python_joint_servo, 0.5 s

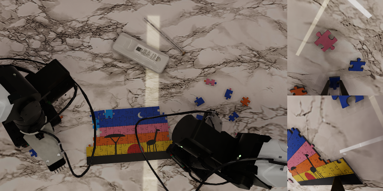R joints 65 95 42 -8 -2 100, 153 -83 17, 19 44 -88, -54 -70 -47, 0. L joints -45 101 57 -51 0 101, 189 215 15, -5 6 -100, -57 82 8, 13. Camera -2 -4 859, 32 -1 -95, 2 -100 2
right.servo_j([1.127, 1.650, 0.728, -0.148, -0.027, 1.746])
right.gripper.move(0.000)
left.servo_j([-0.786, 1.757, 0.989, -0.895, 0.003, 1.759])
left.gripper.move(0.013)

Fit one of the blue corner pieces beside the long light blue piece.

right.servo_j([1.117, 1.659, 0.731, -0.181, -0.002, 1.752])
left.servo_j([-0.783, 1.695, 1.043, -0.990, 0.009, 1.180])
left.gripper.move(0.011)
